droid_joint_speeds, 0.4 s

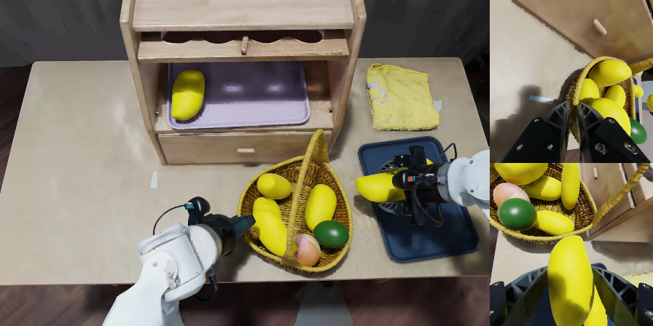R joints -34 -13 17 -95 19 6 54, 428 -300 119, 23 42 -88, 97 -4 24, 59. L joints 96 -78 -65 -121 -94 36 68, 359 -1 78, 45 -42 -79, 24 -80 56, 11. Camera 149 1 870, 41 -1 -91, -1 -100 1

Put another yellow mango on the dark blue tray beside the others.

[-0.05, -0.02, -0.03, 0.47, 0.01, -0.44, 0.07, 0.48, 0.00, 0.00, 0.00, 0.00, 0.00, 0.00, 0.00, 1.00]
